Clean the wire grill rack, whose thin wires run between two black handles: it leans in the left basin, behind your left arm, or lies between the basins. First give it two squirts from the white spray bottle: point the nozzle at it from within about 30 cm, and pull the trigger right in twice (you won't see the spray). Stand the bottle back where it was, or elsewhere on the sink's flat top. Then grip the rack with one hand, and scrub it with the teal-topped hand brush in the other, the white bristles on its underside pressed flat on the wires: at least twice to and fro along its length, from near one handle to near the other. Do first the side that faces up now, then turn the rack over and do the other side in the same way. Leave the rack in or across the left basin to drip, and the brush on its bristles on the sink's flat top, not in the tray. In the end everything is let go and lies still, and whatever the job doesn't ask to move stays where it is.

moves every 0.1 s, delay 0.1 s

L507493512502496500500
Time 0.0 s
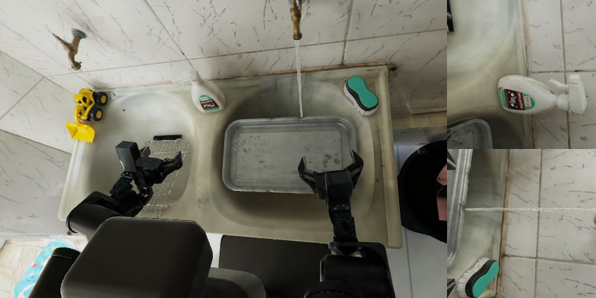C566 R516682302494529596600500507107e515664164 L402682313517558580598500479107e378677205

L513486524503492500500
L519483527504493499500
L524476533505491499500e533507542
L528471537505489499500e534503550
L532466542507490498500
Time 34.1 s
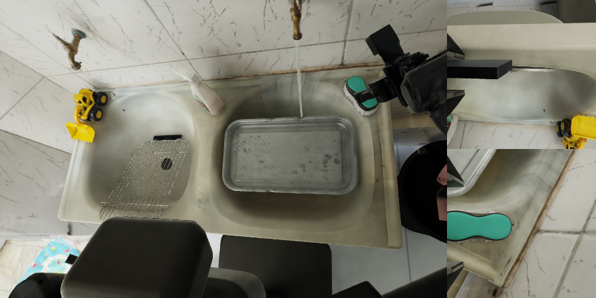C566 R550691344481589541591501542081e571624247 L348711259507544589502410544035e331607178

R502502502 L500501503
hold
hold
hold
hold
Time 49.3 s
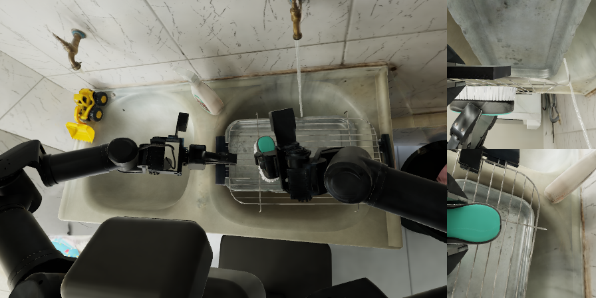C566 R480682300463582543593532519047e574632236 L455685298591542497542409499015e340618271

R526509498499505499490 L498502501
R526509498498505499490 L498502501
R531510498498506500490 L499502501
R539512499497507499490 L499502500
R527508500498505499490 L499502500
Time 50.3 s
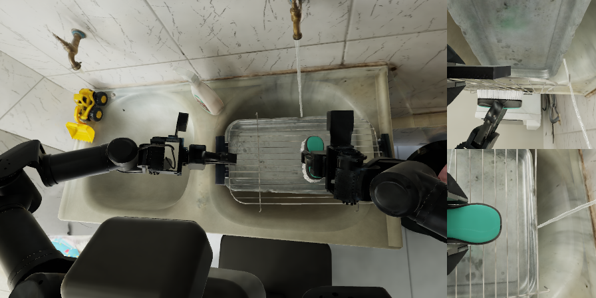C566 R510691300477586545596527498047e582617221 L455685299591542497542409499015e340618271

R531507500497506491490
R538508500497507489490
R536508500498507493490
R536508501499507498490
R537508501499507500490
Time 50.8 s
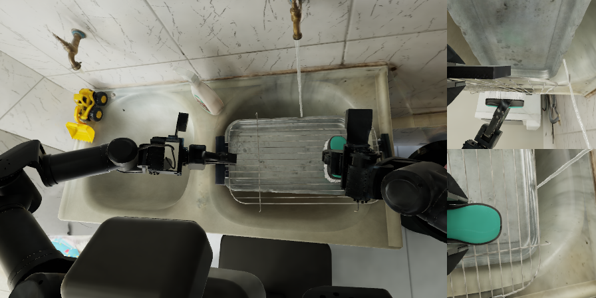C566 R526695300492590543598515488047e582614218 L454685299591542498542409499015e340618271

R528506500499505499490
R522505501500505502490
R519505501500504505490
R522505500500505504490
R517504500500504503490
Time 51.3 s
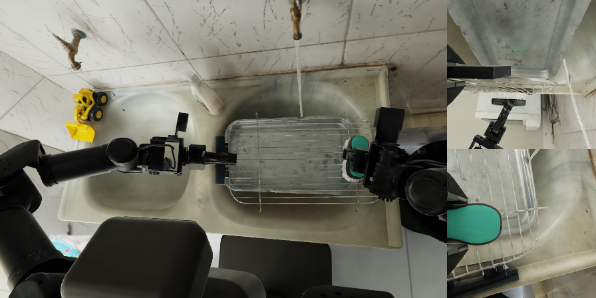C566 R538699300491590542596519479047e583610215 L454685299591542498542409499015e340618271

R514503500501503502490
R511502501501502502490
R510502501500502501490
R509501501500502501490
R508501500500502502490
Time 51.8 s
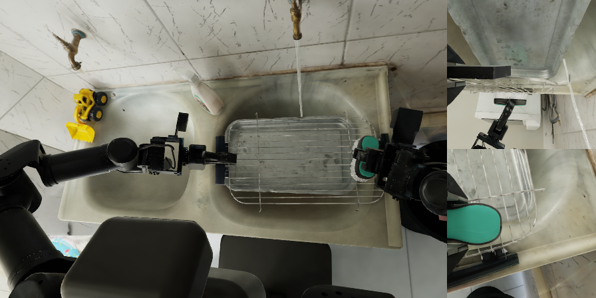C566 R543701300489590543594523476047e583607213 L454685299591542498542409499015e340618271

R507501500
R504500501501501501490
hold
R500501501
R500502501
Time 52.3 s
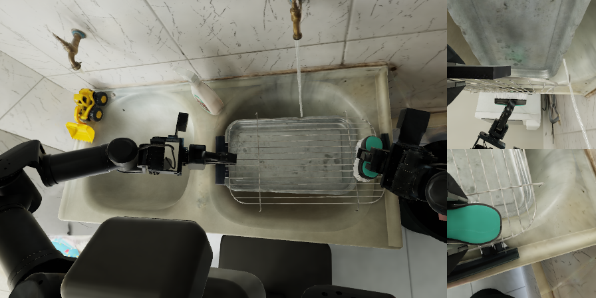C566 R545701300488590543593525474047e583606212 L454685299591542498542409499015e340618271

hold
hold
hold
hold
hold
hold
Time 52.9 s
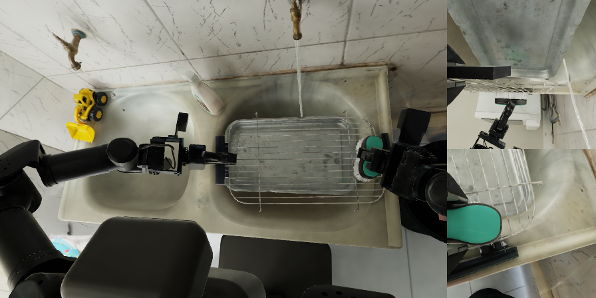C566 R546702300488589544593525474047e583607212 L454685299591542498542409499015e340618271

R499502500
R498504500
R498504499
R498503498
R499503498
R499503497
R498503497
R498503497
R498503497
R498503497
R498503497
R498503497
R498503497
R498503497
R498503497
R497500497501500508490
R496497496503500515490
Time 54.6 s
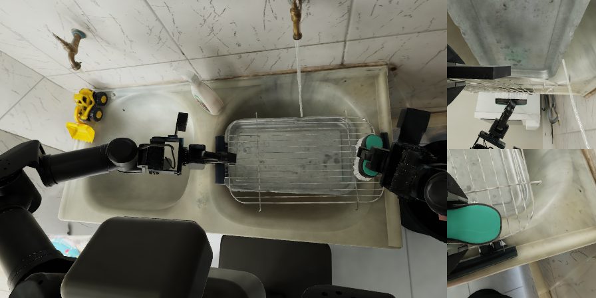C566 R545702301486588545593527475047e583607212 L454685299591542498542409499015e339618271

R485495495502497509490
R473493497501495501490
R460489499502493501490
R469491501502494502490
R471491501501494501490
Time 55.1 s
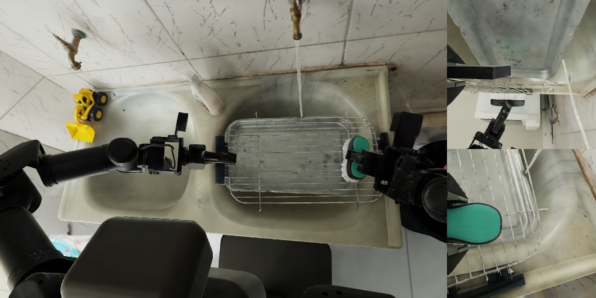C566 R536699300475585546591537481048e583606212 L454685299591542498542409499015e340618271

R466490501502494500490
R457487502503492502490
R470491501502494502490
R471491501501494501490
R466490501501494500490
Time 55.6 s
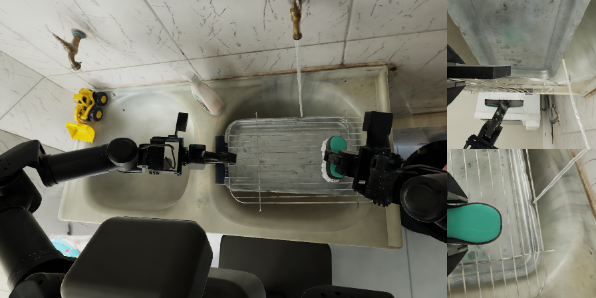C566 R522695300471584546592537490048e583610215 L454685299591542498542409499015e340618271

R457487501502492502490
R470490500502494502490
R471491500502494501490
R467490500502494500490
R459487500502492501490
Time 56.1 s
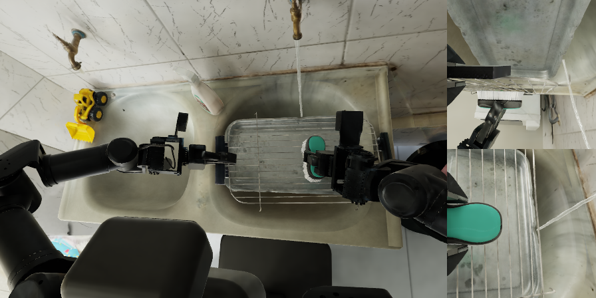C566 R508692300467583545593537500048e582616220 L454686299591542498542409499015e340618271

R471490500502494501490
R471489501502495502490
R467488501502494501490e491524515
R460486501502492501490e488528519
R472491500501495501490
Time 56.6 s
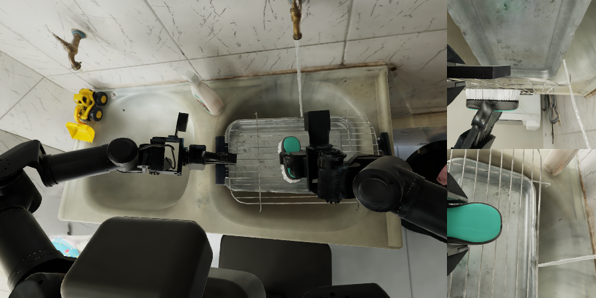C566 R492687300463582543593536511048e579625227 L454685299591542498542409499015e340618271

R472490500502495501490
R467489501502494501490
R460487500502492502490
R473490500501494501490
R474491500502495497490
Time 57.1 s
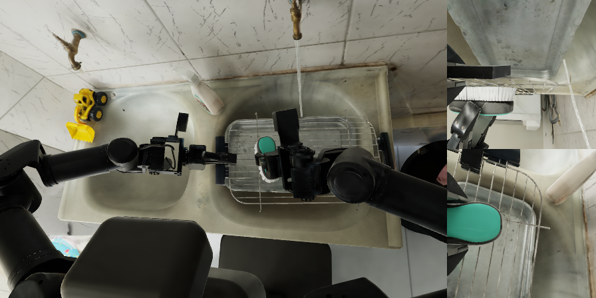C566 R477683300458581542591537521048e572635236 L454685299591542498542409499015e340618271

R469491501504495493490
R465490500504494494490
R494498499501499498490
R522505500499504502490
R538510501498507502490e521488469
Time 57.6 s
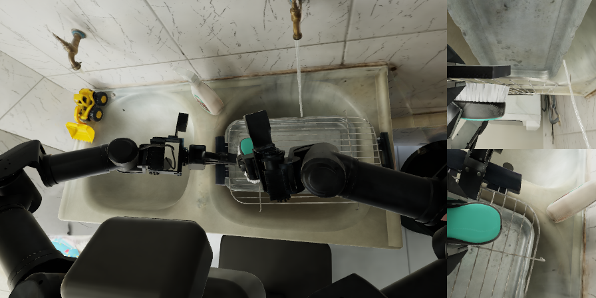C566 R469681300461582542592530526048e566640244 L454686299591542498542409499015e340618271

R528507501498505500490e513493478
R527507499498505499490
R532509499499506500490
R539511500498507499490
R527508499498505499490
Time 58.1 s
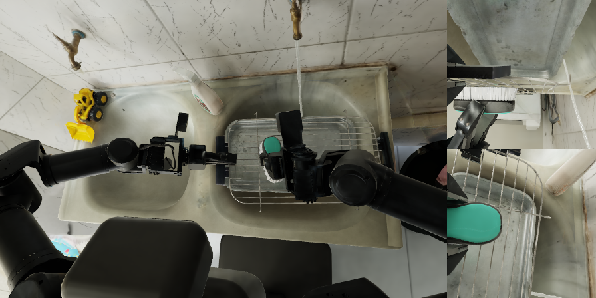C566 R484685300464582544593532516048e574634233 L454685299591542498542409499015e340618271

R527507500499505499490
R533509500499506500490
R539511499498508499490
R528508500498506498490
R527508500498505496490
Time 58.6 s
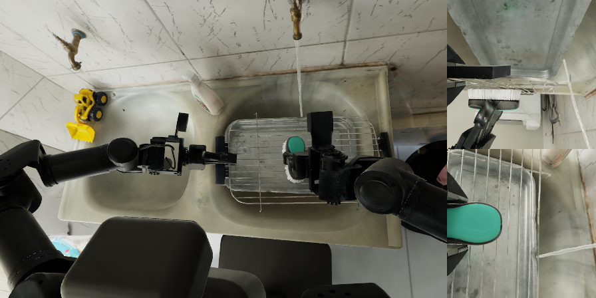C566 R498689300468584545594533506048e579625224 L454685299591542498542409499015e340618271

R532509500498506495490
R539512499498507494490
R524507499499505496490
R525507499498505494490
R532508499498506490490
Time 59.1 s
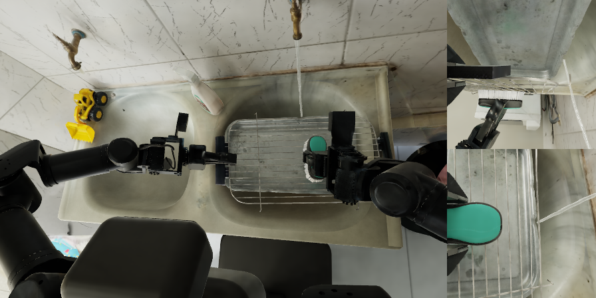C566 R511693300479587545597526497048e581619220 L454685299591542498542409499015e340618271

R539509499497507488490
R537509499497507494490
R500500500500500500490
R500500500500500500490
R494498499
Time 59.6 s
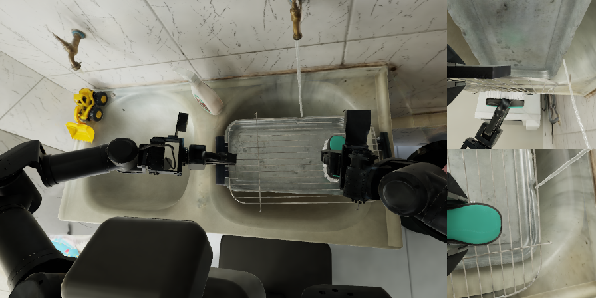C566 R522696300491589544598516489048e582617219 L454685299591542498542409499015e340618271

hold
hold
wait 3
R501497500
R501495500
R501495501
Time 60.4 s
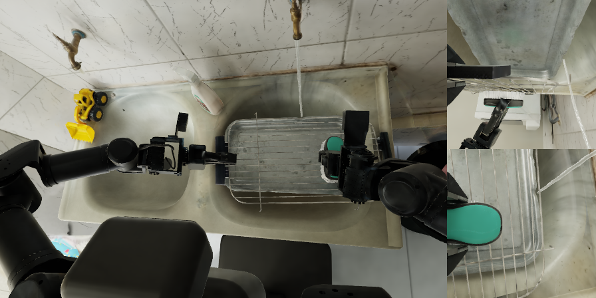C566 R522696299489590543598517489048e582617219 L454685299591542498542409499015e340618271

R500496502
R499496503
R499497503
R499497503
R499498502
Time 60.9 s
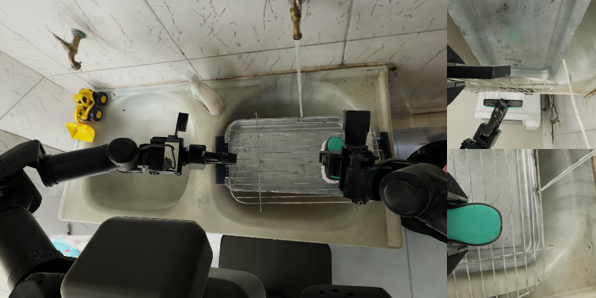C566 R522695299489590543598517489048e582616218 L454685299591542498542409499015e340618271

R499498502
hold
hold
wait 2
R512504499499502499490
R524509499499504499490
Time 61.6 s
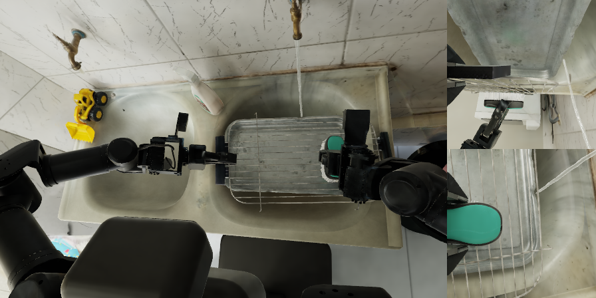C566 R522695300489589544598517489048e582616218 L454685299591542498542409499015e340618271

R533512499498506498490
R533513498497507497490
R520509498498504498490
R517508497499503502490
R518508498500504505490
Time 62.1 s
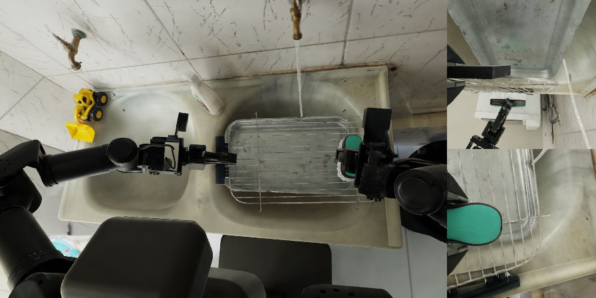C566 R533699300494590542597515482048e583613216 L454685299591542498542409499015e340618271

R523508498500505503490
R518507497499503503490
R514506497499503502490
R512505497499503501490
R509505497499502502490
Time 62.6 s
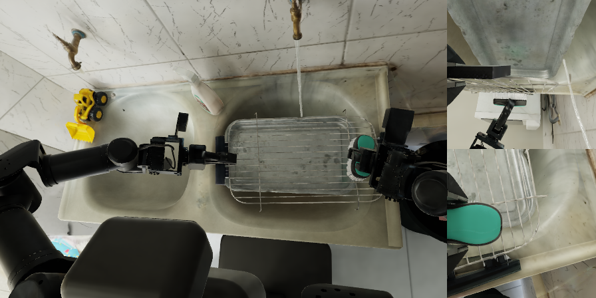C566 R541701300490590543595521477048e583609214 L454685299591542498542409499015e340618271

R510505498
R510505498500502501490
R510504497500502502490
R508504497
R506503498
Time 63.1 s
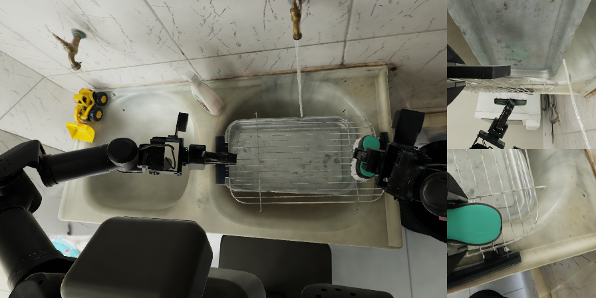C566 R544702300488589544594525475048e583607213 L454685299591542498542409499015e340618271

R502502499
R502502498
R502502498
R501502498
R501502499
R501501499
R501501499
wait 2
R498500498502500508490
R497499498504500515490
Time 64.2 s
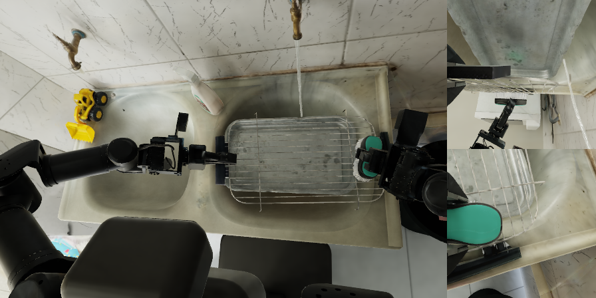C566 R544702300486588544593527475048e583607213 L454685299591542498542409499015e340618271

R487496497502498509490
R473493498501495501490
R460490500502492501490
R469492501502494502490
R470492501501495501490
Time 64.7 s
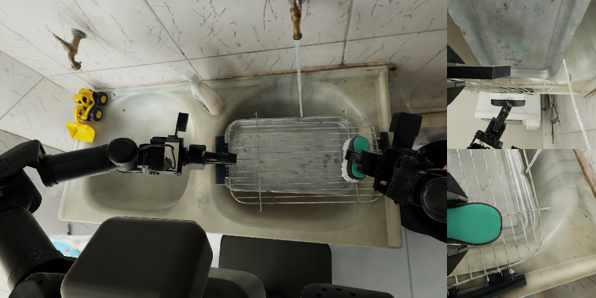C566 R536700300475585547591537481049e583606212 L454685299591542498542409499015e340618271

R465490500501493500490
R456488501502491502490
R470491501502494502490
R470491501502495501490
R466490501502494500490
